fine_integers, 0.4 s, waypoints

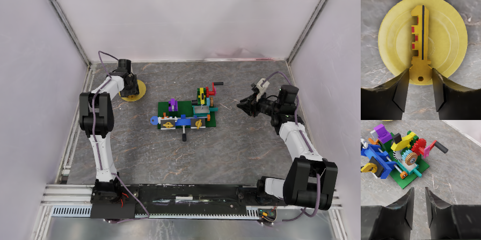R 345 -222 186, 61 73 -30, 77 -64 -1, 21. L 506 296 30, 49 9 -87, 19 -98 0, 40. Camera -160 0 962, 48 4 -88, 2 -100 -3
34540,-22162,18564,-19917,-9191,-14528,2058,50578,29604,3022,-29734,-2818,-7996,3971

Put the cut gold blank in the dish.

34531,-22159,18553,-19919,-9187,-14523,2018,50596,29506,4283,-29687,-2808,-8097,5471
